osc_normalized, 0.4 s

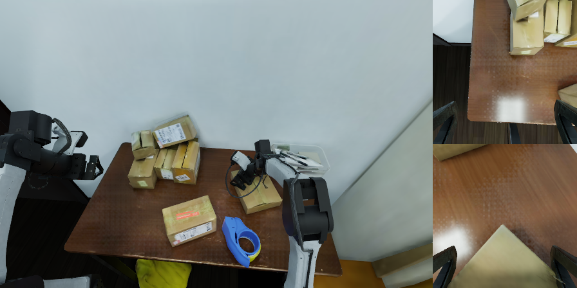R 473 -138 55, 30 55 -78, 89 -45 3, 97. L 281 346 304, 48 2 -88, 5 -100 0, 98. Camera -51 -66 791, 69 3 -72, 6 -100 1

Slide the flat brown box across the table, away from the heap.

[-0.386, -0.497, -0.004, -0.101, 0.063, -0.193, -0.98, 0.000, 0.000, 0.000, 0.000, 0.000, 0.000, -1.00]
